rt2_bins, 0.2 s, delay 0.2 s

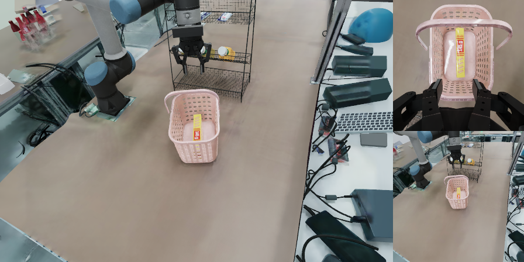R 546 -3 328, 7 -20 -98, -92 -39 2, 46. Camera 883 -595 763, -35 56 -75, 90 42 -11

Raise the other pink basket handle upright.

0 108 152 90 115 120 130 116
